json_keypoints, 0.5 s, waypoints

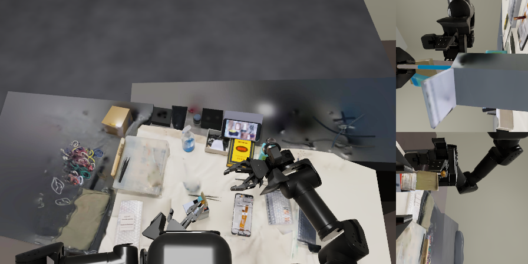R 379 -143 183, -29 96 1, 96 29 -1, 52. L 291 -38 191, 72 -69 8, 70 72 -2, 5. Camera 48 -14 1179, 46 -2 -89, -4 -100 1
{"right": {"points": [414.1, -258.1, 182.0, 344.6, -153.9, 182.9, 413.0, -132.8, 182.5]}, "left": {"points": [204.8, 45.5, 181.6, 299.5, -28.8, 190.5, 282.1, -46.7, 191.0]}}

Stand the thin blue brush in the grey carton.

{"right": {"points": [414.0, -258.0, 182.1, 344.7, -153.8, 182.9, 412.7, -132.8, 182.4]}, "left": {"points": [200.8, 50.5, 182.8, 294.4, -24.8, 191.0, 280.6, -39.2, 191.2]}}
